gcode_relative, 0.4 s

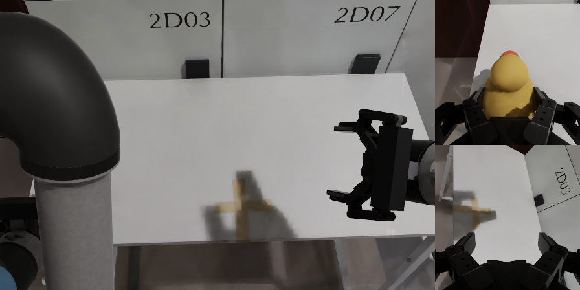R 412 -128 215, 56 49 -67, 81 -15 57, 85. L 443 336 27, 76 0 -65, 0 -100 0, 64. Camera 61 59 769, 57 -2 -82, -4 -100 0

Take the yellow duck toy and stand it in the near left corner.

T1 G91 G1 X0.0 Y0.0 Z0.0 A0.0 B0.0 C0.0 S85.0
T2 G91 G1 X0.0 Y0.0 Z-3.0 A0.0 B0.0 C0.0 S24.0
